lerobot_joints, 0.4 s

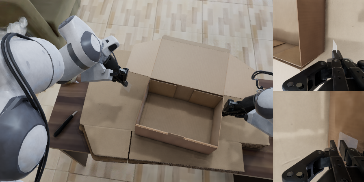R joints -93 28 82 -148 2 149 -7, 448 -271 117, 5 50 -86, 12 85 51, 13. L joints 12 6 -16 -130 -39 126 29, 497 158 180, -9 -52 -85, 12 84 -53, 2. Camera 59 49 966, 46 6 -89, 14 -99 0
{"right_j1.pos": -93.4, "right_j2.pos": 28.5, "right_j3.pos": 81.9, "right_j4.pos": -147.8, "right_j5.pos": 2.3, "right_j6.pos": 149.3, "right_j7.pos": -7.3, "right_grip.pos": 15, "left_j1.pos": 11.8, "left_j2.pos": 6.5, "left_j3.pos": -16.5, "left_j4.pos": -129.8, "left_j5.pos": -39.5, "left_j6.pos": 126.0, "left_j7.pos": 29.1, "left_grip.pos": 2}

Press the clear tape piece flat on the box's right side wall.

{"right_j1.pos": -103.7, "right_j2.pos": 28.1, "right_j3.pos": 88.7, "right_j4.pos": -148.5, "right_j5.pos": 1.8, "right_j6.pos": 146.5, "right_j7.pos": -8.5, "right_grip.pos": 16, "left_j1.pos": 6.7, "left_j2.pos": 10.8, "left_j3.pos": -19.2, "left_j4.pos": -129.0, "left_j5.pos": -33.2, "left_j6.pos": 136.1, "left_j7.pos": 20.2, "left_grip.pos": 0}
